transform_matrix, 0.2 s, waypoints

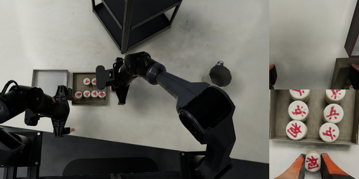R 245 25 22, -7 28 -96, 98 18 -2, 23. L 127 157 29, 6 -31 -95, 99 13 2, 100. Camera -2 0 858, 28 -6 -96, 11 -99 9
right matrix: -0.164 0.984 -0.072 0.245 0.943 0.178 0.282 0.025 0.290 -0.022 -0.957 0.022; gripper: 0.023
left matrix: -0.112 0.992 0.063 0.127 0.942 0.126 -0.310 0.157 -0.315 0.025 -0.949 0.029; gripper: 0.100

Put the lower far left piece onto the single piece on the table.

right matrix: -0.165 0.984 -0.073 0.245 0.946 0.179 0.270 0.025 0.278 -0.024 -0.960 0.023; gripper: 0.035
left matrix: -0.121 0.992 0.033 0.125 0.948 0.125 -0.291 0.157 -0.293 -0.004 -0.956 0.029
